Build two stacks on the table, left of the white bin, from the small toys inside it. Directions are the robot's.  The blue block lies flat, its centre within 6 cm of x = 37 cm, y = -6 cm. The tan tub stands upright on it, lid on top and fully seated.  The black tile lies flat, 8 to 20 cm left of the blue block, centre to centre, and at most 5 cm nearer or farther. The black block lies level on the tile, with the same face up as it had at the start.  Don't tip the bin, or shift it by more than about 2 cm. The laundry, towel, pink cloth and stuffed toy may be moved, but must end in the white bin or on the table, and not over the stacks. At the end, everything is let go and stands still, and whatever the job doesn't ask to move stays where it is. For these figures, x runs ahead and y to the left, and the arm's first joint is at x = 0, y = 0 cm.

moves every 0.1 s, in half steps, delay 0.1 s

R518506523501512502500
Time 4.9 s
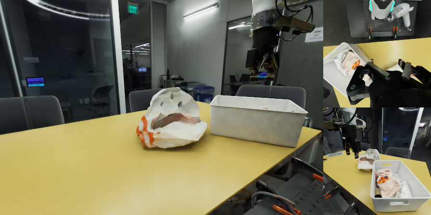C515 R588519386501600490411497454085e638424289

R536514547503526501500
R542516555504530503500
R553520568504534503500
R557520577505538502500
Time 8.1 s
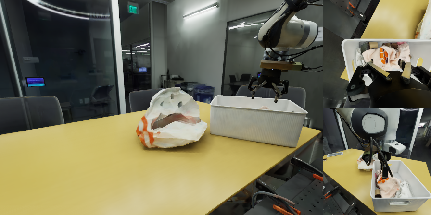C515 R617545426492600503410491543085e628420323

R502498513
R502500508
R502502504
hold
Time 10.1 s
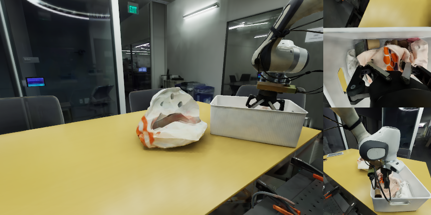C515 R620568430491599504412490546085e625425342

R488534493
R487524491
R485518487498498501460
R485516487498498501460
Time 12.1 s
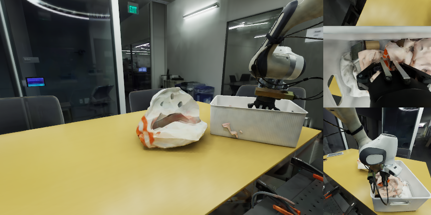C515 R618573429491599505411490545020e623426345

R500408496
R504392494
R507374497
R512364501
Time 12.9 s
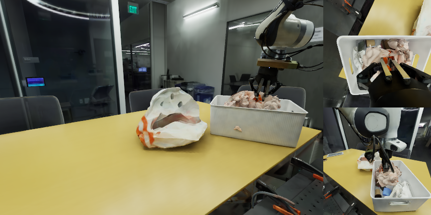C515 R616541431490599506411489544019e628420324

R522402509
R521444507
R522482505
R522502505
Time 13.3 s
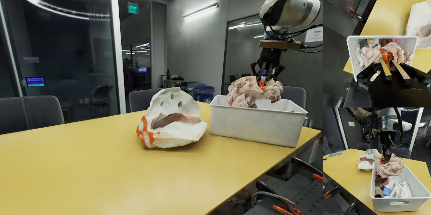C515 R616525431490599507411488544019e629419316

R520504506
R520504506
R518502509
R511500510
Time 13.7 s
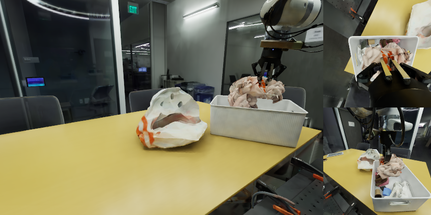C515 R617526431490599505411489545019e629419316

R506500508
R502500504
hold
hold
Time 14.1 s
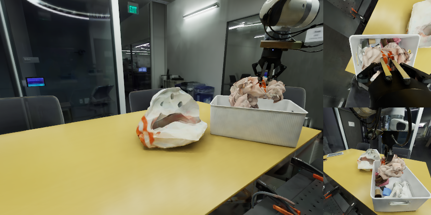C515 R618526432491600504412490546019e629420318

hold
hold
R493496519502484499490
R489492541501468497490
R483490561503456496490
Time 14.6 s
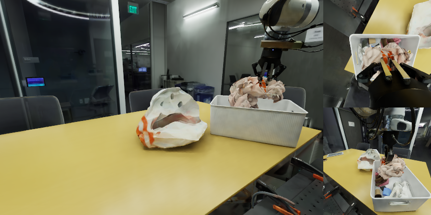C515 R618525433491600504410490542019e629420319

R478490575500450496490
R476494580499446494490
R476496583499446494490
R476496583499446494490
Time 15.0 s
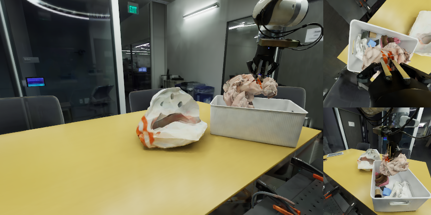C515 R617523442492600503402492517019e627421327

R476496583499446494490
R476496580499446494490
R476498578499444494490
R478510570499444494490
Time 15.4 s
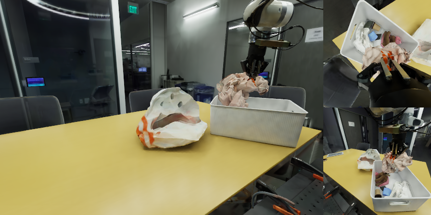C515 R614522452494600501401495489019e625423337

R478520564499444494490
R480538552499446494490
R481550543499446494490
R483568530501452493490
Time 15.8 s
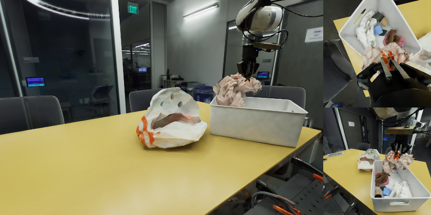C515 R613525460497600500408497462019e622426346

R485582525502460495490
R486570522505472497490
R489576519506484499490
R491582513507492501490
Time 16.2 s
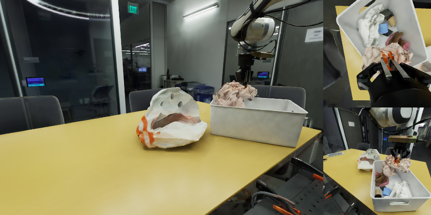C515 R612535463500600497417499445019e620430352

R491590509507496501490
R491578504505498502490
R491570504505498502490
R491560504506500504490
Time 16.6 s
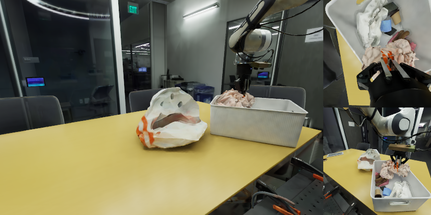C515 R612547463502600497418499443019e619432357

R489552505508500503490
R488548503508500503490
R487542502507500505490
R490542503506500504490
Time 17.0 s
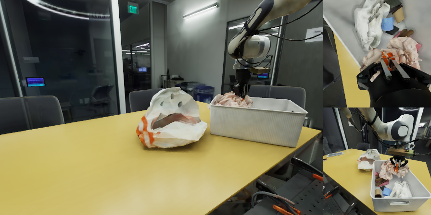C515 R612552464502600497418500442019e619434360

R490546503506500504490
R492548502504500505490
R492548502504502505490
R492548502504502505490
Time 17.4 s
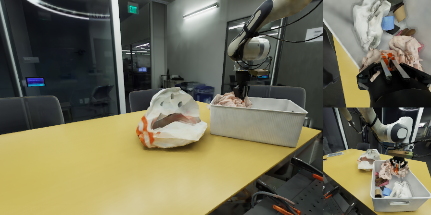C515 R612555464502600498418500442019e618435361

R492542502506502504490
R490530503507502505490
R488516503507502505490
R487506502507502505490
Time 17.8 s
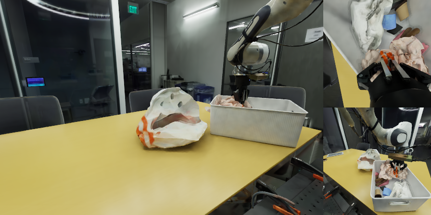C515 R612560464503600497418500442018e618436363

R487504502507502505490
R487504502507502505490
R488504499505502506490
R489500496503502505490
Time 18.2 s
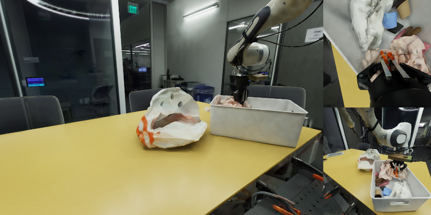C515 R612561464502600499418501442018e618437363

R493498495
R496496495
R497494495
R498496496
